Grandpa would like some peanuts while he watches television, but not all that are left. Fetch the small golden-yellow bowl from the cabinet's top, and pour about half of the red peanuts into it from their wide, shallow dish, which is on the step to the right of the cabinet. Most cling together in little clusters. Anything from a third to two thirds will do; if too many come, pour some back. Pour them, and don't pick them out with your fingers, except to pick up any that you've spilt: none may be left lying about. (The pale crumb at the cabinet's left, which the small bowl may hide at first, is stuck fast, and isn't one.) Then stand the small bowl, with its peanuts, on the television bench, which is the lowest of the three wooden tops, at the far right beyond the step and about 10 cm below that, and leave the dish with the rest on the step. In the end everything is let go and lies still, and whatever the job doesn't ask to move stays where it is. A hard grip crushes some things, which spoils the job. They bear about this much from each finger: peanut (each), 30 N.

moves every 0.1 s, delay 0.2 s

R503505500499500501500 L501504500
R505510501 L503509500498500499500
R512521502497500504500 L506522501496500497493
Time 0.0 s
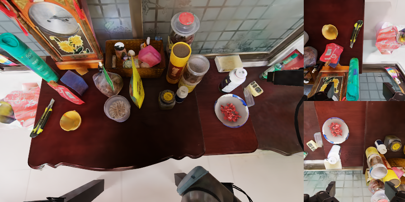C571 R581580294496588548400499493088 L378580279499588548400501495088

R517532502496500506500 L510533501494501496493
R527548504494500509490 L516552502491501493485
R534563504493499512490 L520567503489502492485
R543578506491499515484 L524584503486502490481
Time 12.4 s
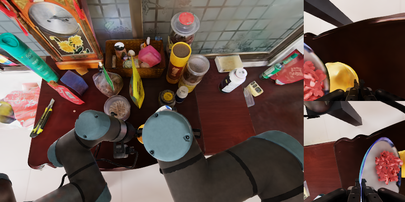C571 R529635268527595514404526510004 L491674270533595503406533492003

R497498500
hold
hold
hold
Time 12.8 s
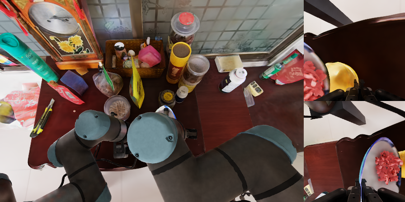C571 R528634268532594515405530510004 L491674270533595503406533492003

hold
hold
hold
hold
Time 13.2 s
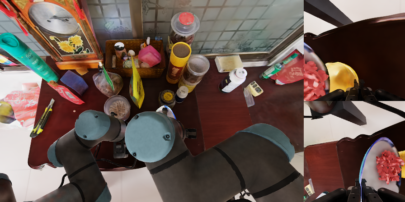C571 R528634268532594514405531510004 L491674270533595503406533492003

R489494501501500491497
R477487502502500482497
R497499503501500499497
R521512505499500519497
R528517504499500526497
R529518503499500526497
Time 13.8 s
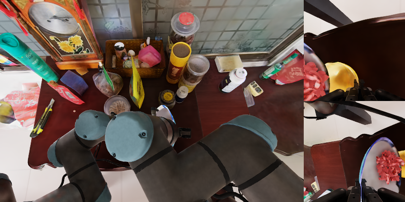C571 R526633268537592515407536510004 L491674270533595503406533492003

R519512502500500518497
R510507501500500510497
R505504501500500505497
R502502500
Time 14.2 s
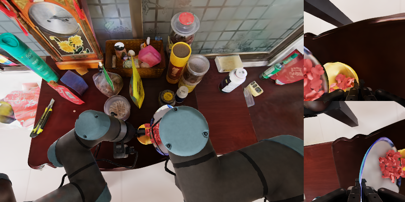C571 R532637269518597513402517510004 L491674270533595503406533492003

R501502500
hold
hold
hold
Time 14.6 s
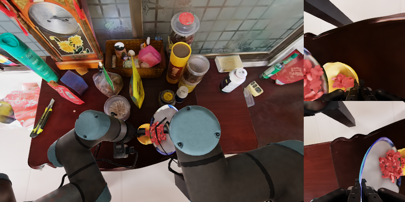C571 R533637269516598513402515510004 L491674270533595503406533492003

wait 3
R485490499501500487497
R470481499502500473497
R459475499503499465497
R453473499504499461497
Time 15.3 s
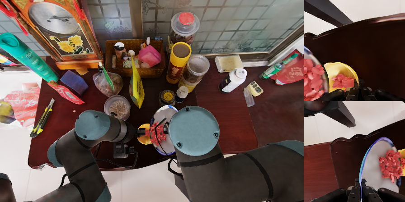C571 R532637269521597513403520510004 L491674270533595503406533492003

R482489501503499487497
R514506503501499513497
R525513503500499523497
R528515503499499525497
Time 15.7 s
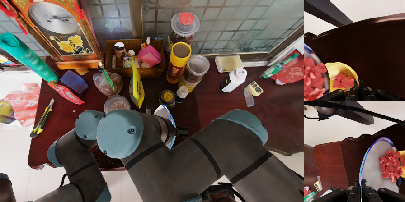C571 R524632268542590514409541511004 L491674270533595503406533492003

R519510502500499517497
R510506502501499510497
R505503501501500505497
R502501501
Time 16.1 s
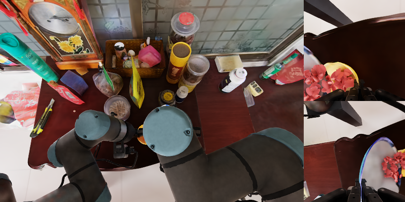C571 R531636269524596513403523510004 L491674270533595503406533492003

hold
hold
hold
hold
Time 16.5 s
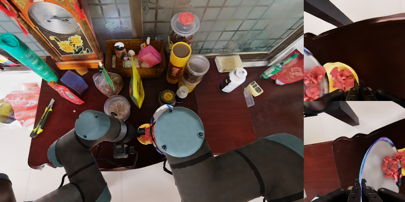C571 R531636269522597514403521510004 L491674270533595503406533492003

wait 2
R502502500499500502497
R504504500499500504497
R509509500499500511497
R514514501499500517497
R521520501498500525497
R527525502498500531497
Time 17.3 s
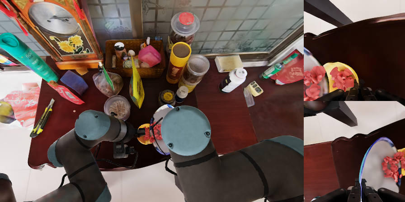C571 R533637269517598513402515510004 L491674270533595503406533492003

R534527503498500535497
R540527504499500536497
R547524505499500535497
R553521506500500533497
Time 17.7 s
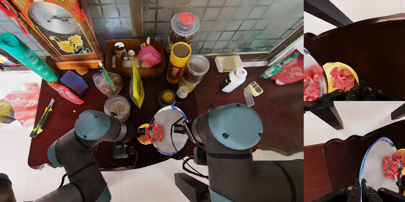C571 R540643269491599510401490510004 L491674270533595503406533492003

R552517506500501529497
R549513505500501525497
R539510504500501519497
R529507502500501514497
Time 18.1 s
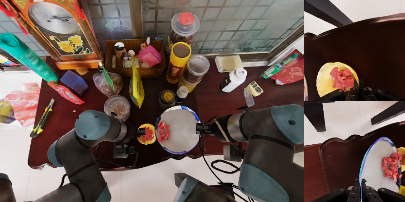C571 R552648271466594508407465510004 L491674270533595503406533492003

R519504502500500509497
R511501501501500505497
R506500501
R503500501
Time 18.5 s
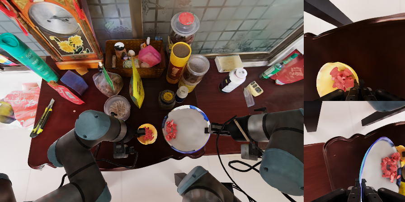C571 R559650271456589508411455511004 L491674270533595503406533492003

hold
hold
hold
hold
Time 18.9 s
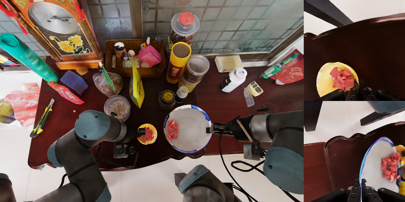C571 R560650271455589509412454511004 L491674270533595503406533492003

hold
hold
R504500500 L499501500500500500514
R508501501499500501497 L499501500500500500510
R521504502499500503497 L499501500500500500510
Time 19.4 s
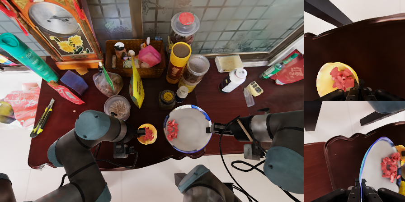C571 R560650271455589509412454511004 L491674270533595503406533492003

R532507504499500504497 L499501500500500500510
R550511506499500506497 L498496500
R564514507499500508497 L497491500
R578517509499500510497 L493480500
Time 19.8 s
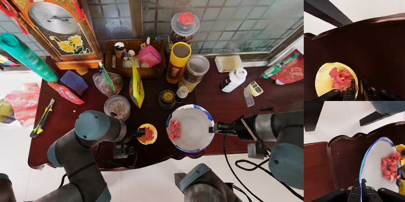C571 R565651272452588509413452511004 L490674269533595503406533492013

R587520510499500511497 L490470500
R594521511500500512497 L484460499
R597523511500500512497 L480452499
R597527514500500512497 L466447498
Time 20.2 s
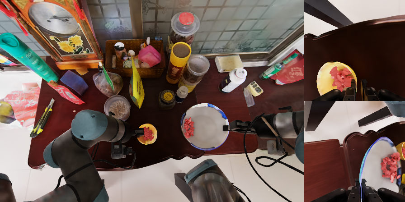C571 R583655275445583508418445512004 L488670269532595503406532492013

R595531518500499511497 L453445497
R588539525500499510497 L441446496
R582545532500498508497 L433449495
R573552539501498506497 L435456495
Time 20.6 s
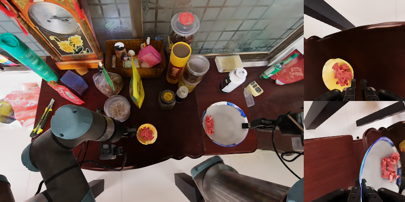C571 R606661279437577508423437511004 L480657269533595503406533493013

R565557544501498504497 L440462495
R557561547502498503497 L453471496
R551564549502497502497 L464478497
R539566545501498502497 L477486498
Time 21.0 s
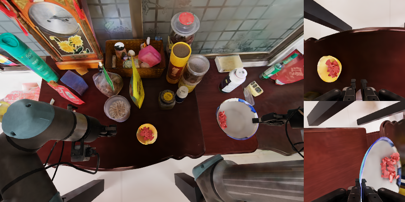C571 R622672287434575507426433510004 L467648268533595503406533493013

R528568541 L486492498
R516563534 L492495499
R508559527 L496497499
R503547519 L498498500
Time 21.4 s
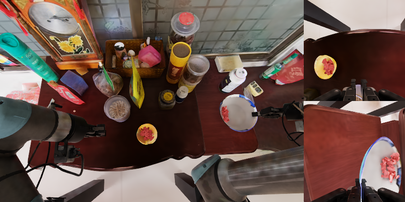C571 R633689299432573507427432508004 L460644267533595503406533493013

R501537513
R500527508
R499520505
R499513503
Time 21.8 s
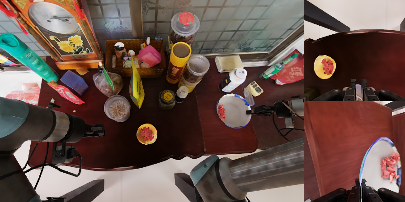C571 R634700303432573507427432508004 L459644267533595503406533492013

R499508502
R499504501
R499502500
hold
